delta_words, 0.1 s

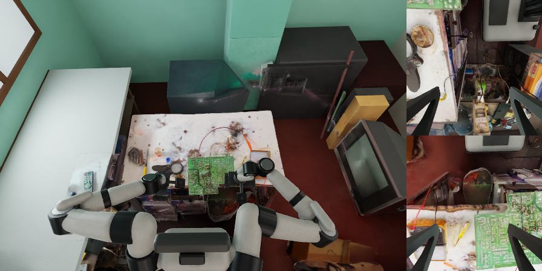R 135 1078 396, -1 100 2, -100 -1 2, 89. L -215 1084 376, 2 100 -2, -2 -2 -100, 89. Camera 1239, -2 85 53, 100 3 0

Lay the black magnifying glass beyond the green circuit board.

L left 3 down 4 away 8 tipright 2 close 29
